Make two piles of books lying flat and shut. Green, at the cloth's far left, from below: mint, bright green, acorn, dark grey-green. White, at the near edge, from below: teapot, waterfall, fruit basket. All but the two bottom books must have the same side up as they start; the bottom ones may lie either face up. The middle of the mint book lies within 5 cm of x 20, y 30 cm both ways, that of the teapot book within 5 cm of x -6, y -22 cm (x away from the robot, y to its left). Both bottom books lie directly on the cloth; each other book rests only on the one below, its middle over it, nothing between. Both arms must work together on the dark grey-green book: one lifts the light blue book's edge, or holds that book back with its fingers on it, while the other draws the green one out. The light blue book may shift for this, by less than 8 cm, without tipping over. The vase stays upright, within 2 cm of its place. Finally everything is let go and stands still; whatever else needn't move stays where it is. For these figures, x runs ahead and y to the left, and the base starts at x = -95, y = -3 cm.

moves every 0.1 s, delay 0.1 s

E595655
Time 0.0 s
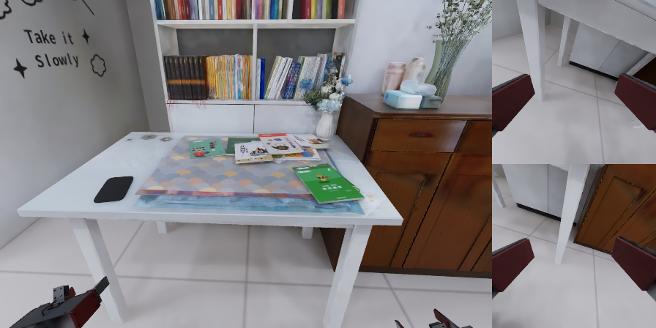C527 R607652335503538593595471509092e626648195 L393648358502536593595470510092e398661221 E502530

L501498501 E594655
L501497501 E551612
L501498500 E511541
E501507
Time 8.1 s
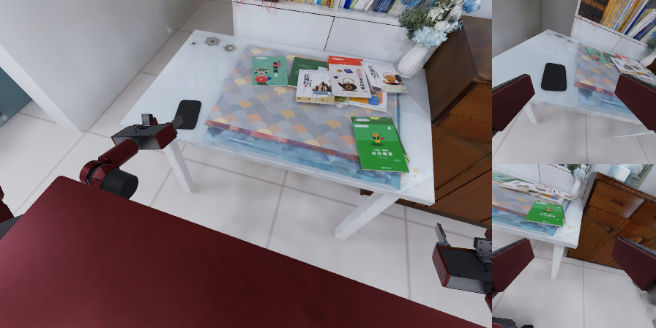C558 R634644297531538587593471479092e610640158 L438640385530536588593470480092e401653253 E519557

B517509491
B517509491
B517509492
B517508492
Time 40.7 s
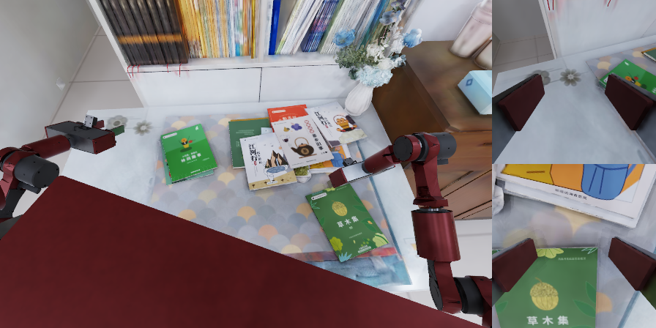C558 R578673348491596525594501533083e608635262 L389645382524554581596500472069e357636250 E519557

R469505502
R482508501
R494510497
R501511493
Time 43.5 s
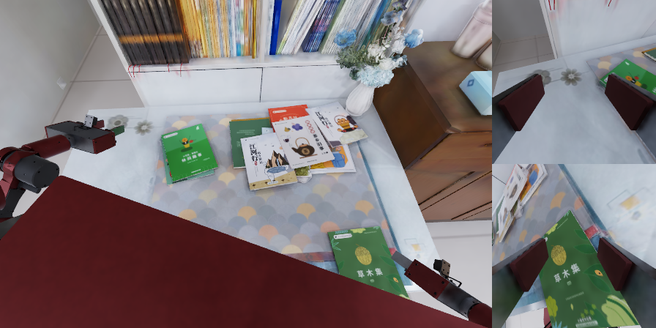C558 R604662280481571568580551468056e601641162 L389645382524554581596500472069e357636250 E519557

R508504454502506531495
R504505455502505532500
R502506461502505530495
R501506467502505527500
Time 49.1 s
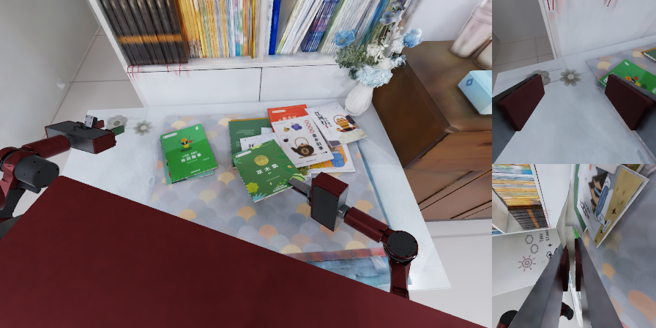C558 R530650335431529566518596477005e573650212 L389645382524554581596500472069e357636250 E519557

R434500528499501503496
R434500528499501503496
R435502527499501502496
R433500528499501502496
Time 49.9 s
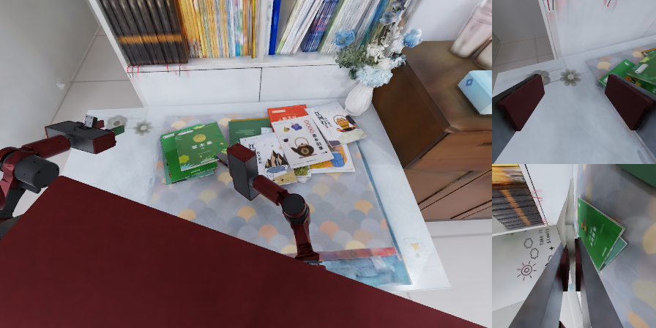C558 R475652359432528567511595473005e544635232 L389645382524554581596500472069e357636250 E519557

R465505516496501500496
R483509510496500499496
R494510505495500499496
R499507503497500499514
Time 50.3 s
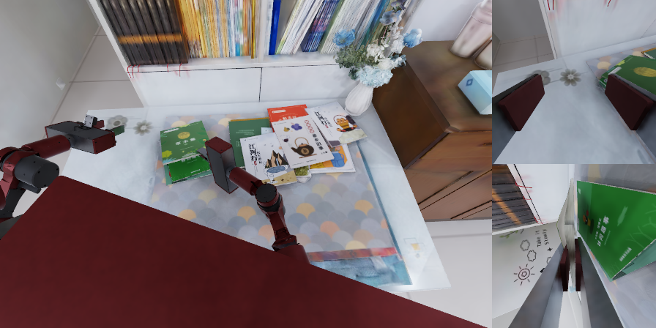C558 R463656365432532566512594467005e539628241 L389645382524554581596500472069e357636250 E519557

R499503501500500499514
R500504500502500497523
R500505500503499496518
R500506500503499496523
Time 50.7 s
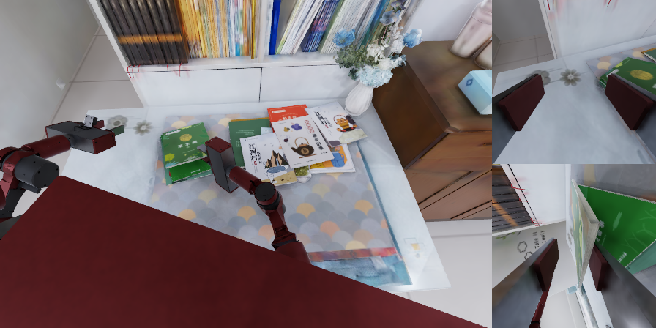C558 R462657365433533566515594468035e540628243 L389645382524554581596500472069e357636250 E519557

R500507500502499496519
R500507500502499496522
R501506500503499495518
R501505500502499496523
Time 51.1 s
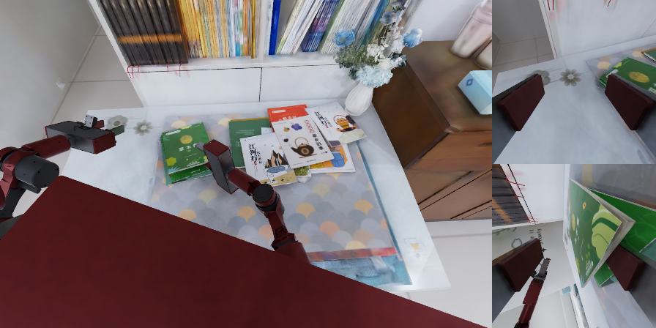C558 R462660365434535566521594471071e540628243 L389645382524554581596500472069e357636250 E519557

R500504500502499497519
R500502500
hold
hold
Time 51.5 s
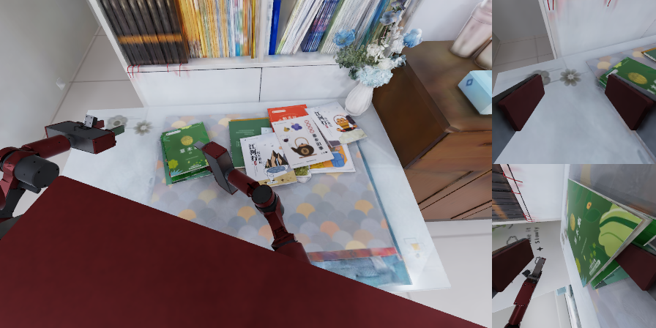C558 R462662365435536567525593474092e541629243 L389645382524554581596500472069e357636250 E519557

hold
R505500495
R511499490
R517495483
R522493478
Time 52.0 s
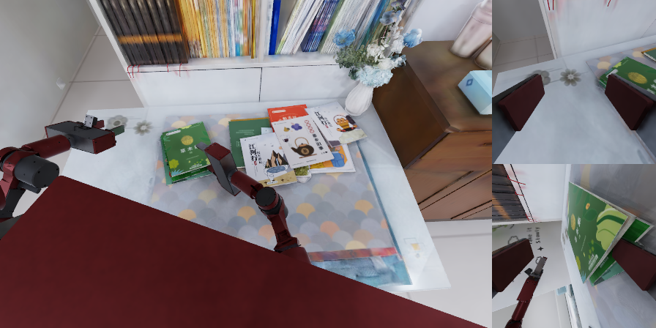C558 R465660362434535567525594475092e541630239 L389645382524554581596500472069e357636250 E519557

R522481481
R520472483
R533480485499504500500
R548489486500507500500
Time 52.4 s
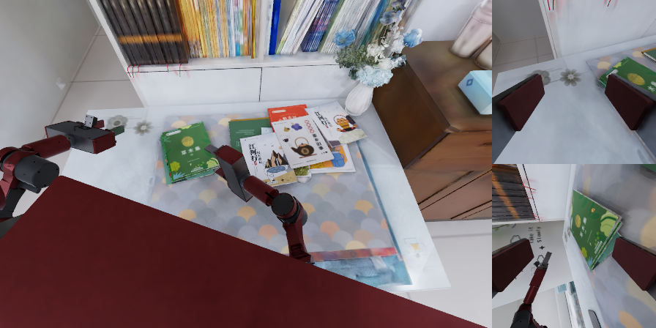C558 R476652355435535567525594474092e540634228 L389645382524554581596500472069e357636250 E519557

R559497486500509500500
R566502485499510500500
R568503485500510500500
R569503485500510500500
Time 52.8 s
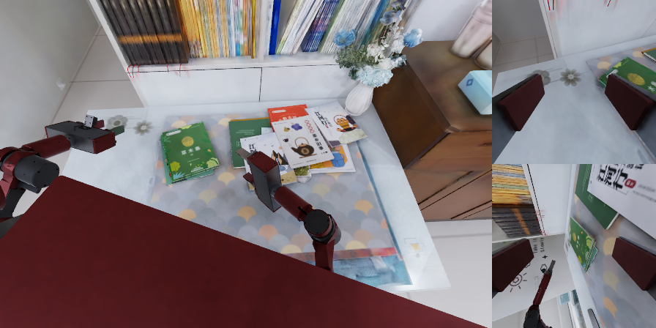C558 R501650349445536575521593471092e542638216 L389645382524554581596500472069e357636250 E519557

R569503485499510500500
R567503485499509500500
R569503484500509500500
R568502485500510500500
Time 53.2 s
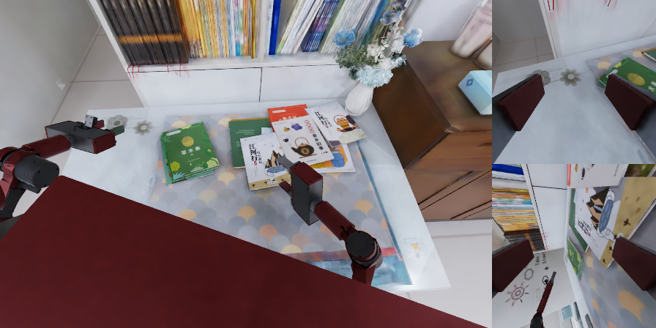C558 R530651343456536582517593468092e549642207 L389645382524554581596500472069e357636250 E519557

R569502485500510500500
R568502485500510500500
R563502486500509500500
R556502488500508500500
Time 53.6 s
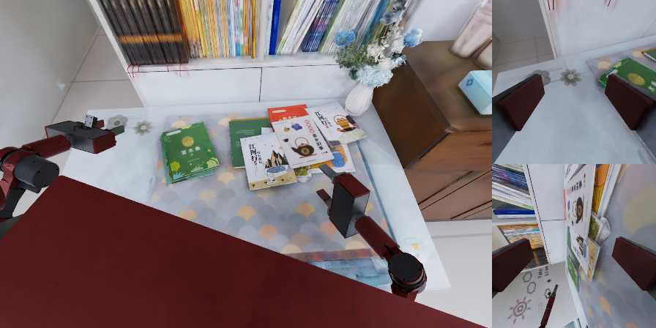C558 R559652337469536588512593467092e557645200 L389645382524554581596500472069e357636250 E519557

R543505494500506500500
R530507500499505500500
R514512511
R502517520
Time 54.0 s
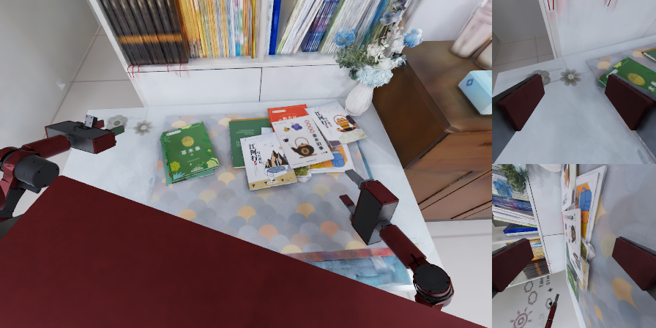C558 R575654335476536590509593465092e563647199 L389645382524554581596500472069e357636250 E519557

R497514521
R496509520
R495506517
R496503515
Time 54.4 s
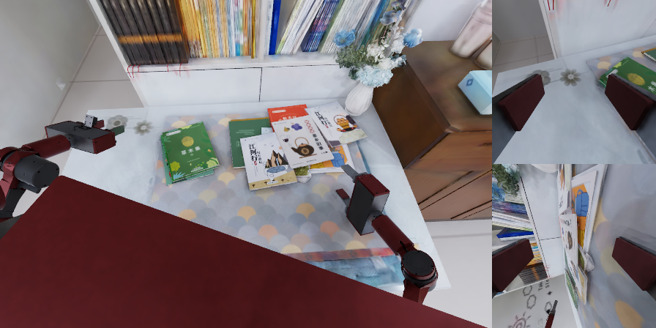C558 R575660344477536590508593465092e564648205 L389645382524554581596500472069e357636250 E519557

R498501508
R499500502
hold
hold
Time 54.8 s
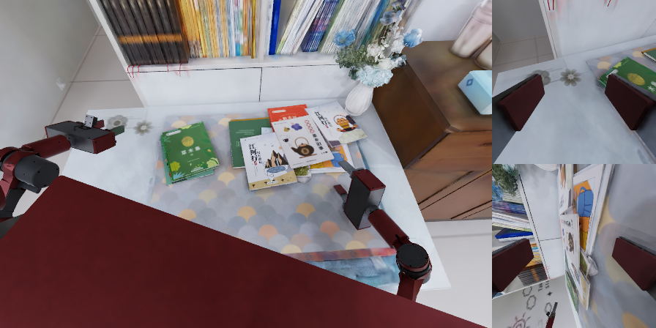C558 R574660347477536590508593465092e564647208 L389645382524554581596500472069e357636250 E519557

R498500508
R496500515
R492500527
R489501537
R489499536
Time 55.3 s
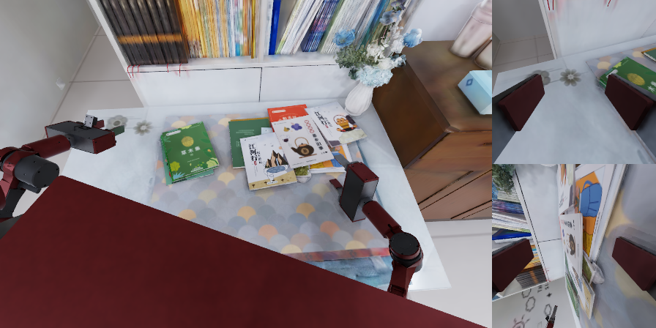C558 R572661355477537590508593464092e563647215 L389645382524554581596500472069e357636250 E519557

R491499532
R493501524
R496502517
R498504509
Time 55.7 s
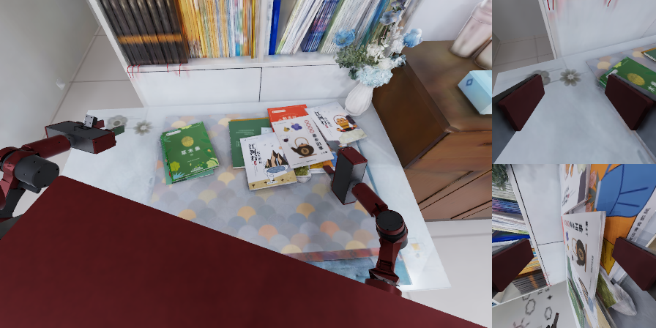C558 R569662367477536590508593465092e563645225 L389645382524554581596500472069e357636250 E519557

R499506504
R498503508
R496501513
R496500515
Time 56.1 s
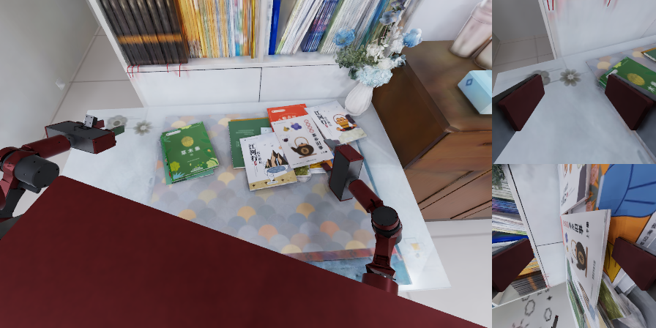C558 R568663371477536590509593465091e564645228 L389645382524554581596500472069e357636250 E519557

R496500516
R498498509500500500482
R500495502501500500482
R500496499500500500476
